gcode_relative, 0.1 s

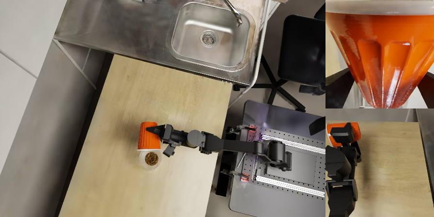R 642 32 225, 100 0 1, -1 2 100, 77. Camera 560 159 1186, 5 -23 -97, -97 -23 0

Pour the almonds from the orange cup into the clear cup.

G91 G1 X1.3 Y-7.6 Z-8.6 A3.9 B0.6 C-0.5 S75.3
